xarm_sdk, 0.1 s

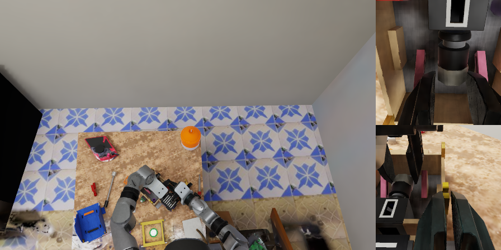R 334 68 58, 65 72 -25, 74 -67 0, 5. L 331 143 33, -1 -2 -100, -75 67 -1, 24. Camera 73 13 1146, 44 -3 -90, -3 -100 2
right.set_servo_cartesian([333.6, 67.6, 57.5, -179.0, -75.5, 46.8])
right.set_gripper_position(52)
left.set_servo_cartesian([330.8, 143.3, 33.2, -179.3, -1.2, -131.7])
left.set_gripper_position(245)

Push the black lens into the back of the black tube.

right.set_servo_cartesian([333.3, 67.4, 57.5, -179.0, -75.6, 46.8])
right.set_gripper_position(0)
left.set_servo_cartesian([331.9, 141.9, 35.4, -179.1, -1.1, -132.0])
left.set_gripper_position(0)
